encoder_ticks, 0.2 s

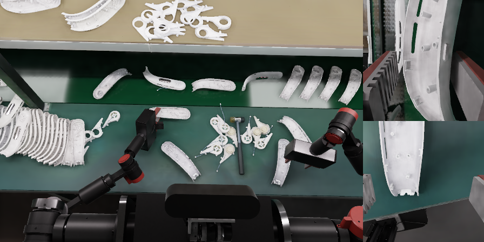R joints 148 -43 -123 -115 82 128 69, 262 -385 128, 0 -1 -100, -27 -96 1, 66. L joints -86 -80 145 -107 41 48 29, 484 148 47, 82 -32 -47, -50 0 -87, 35. Camera -23 56 1202, 38 -1 -92, 2 -100 1
3729,1561,654,738,2976,3501,2838,66,1075,1143,3701,834,2510,2591,2379,35

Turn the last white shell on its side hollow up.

3729,1561,654,738,2976,3501,2838,65,1123,1177,3725,717,2524,2652,2404,39
